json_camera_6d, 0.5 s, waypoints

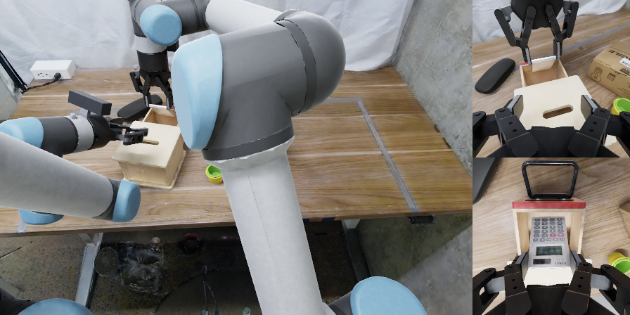R -221 -158 888, -4 77 64, 98 15 -11, 51. L -265 -77 788, 37 -17 91, 89 35 -30, 72. Camera 736, 1 -65 -76
{"right": {"position": [-0.221, -0.158, 0.888], "rotation": [0.181, -0.621, 0.763, 0.983, 0.147, -0.114], "gripper": 0.051}, "left": {"position": [-0.265, -0.077, 0.788], "rotation": [0.272, -0.919, -0.286, 0.887, 0.355, -0.297], "gripper": 0.072}}

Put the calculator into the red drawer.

{"right": {"position": [-0.220, -0.116, 0.941], "rotation": [0.174, -0.628, 0.759, 0.984, 0.135, -0.114], "gripper": 0.011}, "left": {"position": [-0.265, -0.077, 0.788], "rotation": [0.272, -0.919, -0.285, 0.887, 0.354, -0.297], "gripper": 0.072}}
